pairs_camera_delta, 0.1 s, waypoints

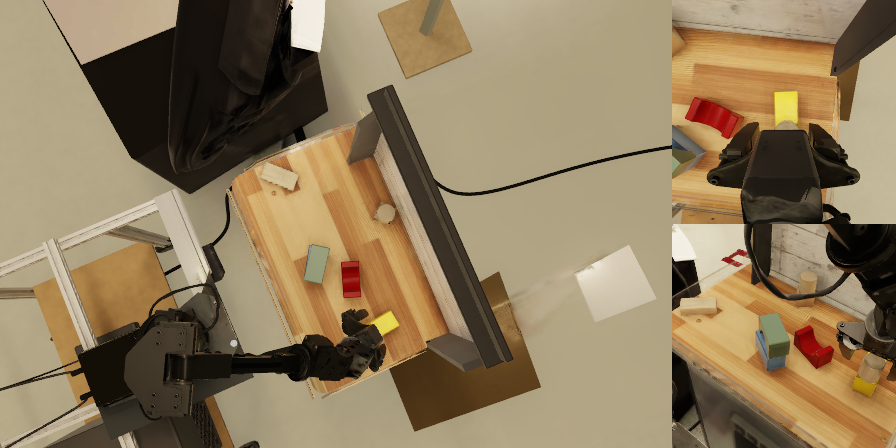R 52 175 1147, 31 -11 95, 49 87 -6, 50. Camera 1220, 0 -9 -100

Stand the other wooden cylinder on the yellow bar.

position x=+3 y=-10 z=-18 rotation rx=-0.4 ry=+1.1 rz=+0.0 grip=+1
